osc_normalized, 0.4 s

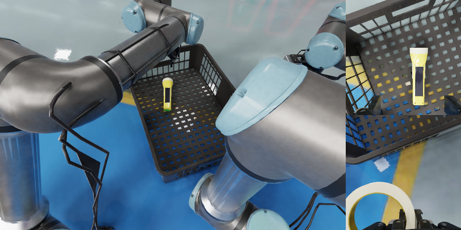R 432 -485 219, 0 1 -100, 100 -9 0, 16. L 638 -22 205, -1 1 -100, -9 -100 -1, 88. Camera -45 9 794, 59 -8 -81, -9 -100 3

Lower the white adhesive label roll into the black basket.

[0.000, 0.000, 0.000, 0.000, 0.000, 0.000, 1.00, 0.017, 0.360, 0.323, 0.000, 0.000, 0.000, -1.00]
